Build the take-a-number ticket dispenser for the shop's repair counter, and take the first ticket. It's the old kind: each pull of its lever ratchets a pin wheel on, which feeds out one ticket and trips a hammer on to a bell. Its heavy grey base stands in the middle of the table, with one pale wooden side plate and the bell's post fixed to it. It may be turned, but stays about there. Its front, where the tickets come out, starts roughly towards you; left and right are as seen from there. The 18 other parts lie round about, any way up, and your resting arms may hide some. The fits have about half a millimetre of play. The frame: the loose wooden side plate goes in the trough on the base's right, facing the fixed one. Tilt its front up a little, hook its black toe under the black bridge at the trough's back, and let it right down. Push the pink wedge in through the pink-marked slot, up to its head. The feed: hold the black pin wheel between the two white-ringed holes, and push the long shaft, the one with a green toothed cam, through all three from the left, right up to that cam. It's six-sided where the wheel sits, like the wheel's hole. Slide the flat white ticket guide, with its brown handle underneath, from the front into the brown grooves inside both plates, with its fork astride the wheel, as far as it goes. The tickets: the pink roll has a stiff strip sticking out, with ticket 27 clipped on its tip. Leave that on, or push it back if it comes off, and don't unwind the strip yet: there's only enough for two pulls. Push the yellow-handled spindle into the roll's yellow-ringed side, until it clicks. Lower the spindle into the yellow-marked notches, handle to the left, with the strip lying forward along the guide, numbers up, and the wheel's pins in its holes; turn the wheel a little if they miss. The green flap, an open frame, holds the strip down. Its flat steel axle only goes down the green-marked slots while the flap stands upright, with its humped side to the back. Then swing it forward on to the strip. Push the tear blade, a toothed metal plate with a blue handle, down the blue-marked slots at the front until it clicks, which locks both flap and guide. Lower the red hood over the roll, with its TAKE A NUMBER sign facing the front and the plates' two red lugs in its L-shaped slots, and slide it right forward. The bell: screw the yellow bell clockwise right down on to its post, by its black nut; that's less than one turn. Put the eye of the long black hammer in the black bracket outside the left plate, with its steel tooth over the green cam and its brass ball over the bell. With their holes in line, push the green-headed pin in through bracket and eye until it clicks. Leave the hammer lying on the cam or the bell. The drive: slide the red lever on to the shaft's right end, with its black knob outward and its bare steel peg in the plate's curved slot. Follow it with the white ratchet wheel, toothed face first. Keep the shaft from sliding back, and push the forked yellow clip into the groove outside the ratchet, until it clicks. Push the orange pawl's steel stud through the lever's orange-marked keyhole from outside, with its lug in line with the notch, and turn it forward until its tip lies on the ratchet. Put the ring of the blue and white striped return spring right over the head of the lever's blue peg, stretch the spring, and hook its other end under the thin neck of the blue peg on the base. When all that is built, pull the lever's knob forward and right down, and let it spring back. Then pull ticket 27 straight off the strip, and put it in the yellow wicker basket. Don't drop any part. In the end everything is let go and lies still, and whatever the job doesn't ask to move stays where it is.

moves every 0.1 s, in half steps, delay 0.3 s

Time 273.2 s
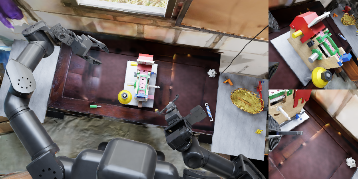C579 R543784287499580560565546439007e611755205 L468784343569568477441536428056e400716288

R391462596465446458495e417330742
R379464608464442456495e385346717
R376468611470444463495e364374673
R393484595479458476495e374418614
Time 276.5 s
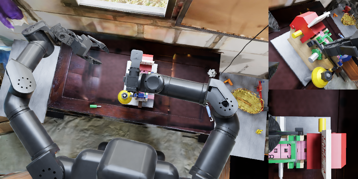C579 R503795316503598519599500487007e579716272 L468784343569568477441536428056e400716288

L494508491498498498484
L488518482495494497484
L471544457486488491487
L460562437481482486495
L449582419474478485500
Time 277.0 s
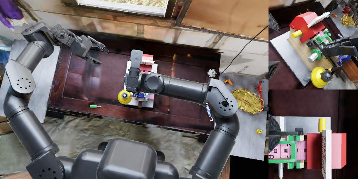C579 R503795316503598519599500487007e579716272 L467785342570568478442536427049e399717287

L447586411474476483500
L445588411474476483500e449562441
L443590410472476483500e460570443
L447586413474474481500
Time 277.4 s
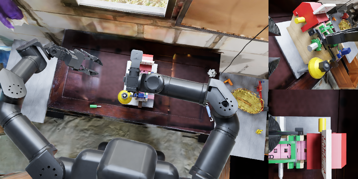C579 R503795316503598519599500487007e579716272 L458799328581555481459530414040e389724278

L445590411474474483500
L446588415474476485500
L448586417474478485500
L458574425479484488500
